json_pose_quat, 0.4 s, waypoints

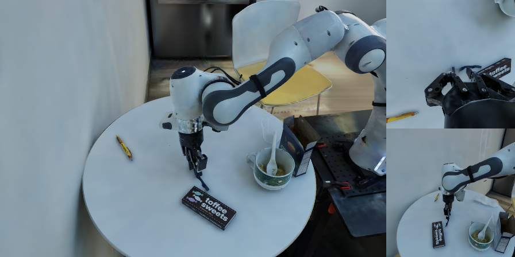R 695 61 21, -8 19 -98, -31 93 21, 41. Camera 847 787 922, -14 -71 -69, -98 18 1
{"arm": {"position": [0.695, 0.061, 0.021], "rotation": [0.022, 0.159, -0.982, -0.102], "gripper": 0.041}}

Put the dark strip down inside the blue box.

{"arm": {"position": [0.693, 0.062, 0.023], "rotation": [0.020, 0.162, -0.981, -0.102], "gripper": 0.040}}
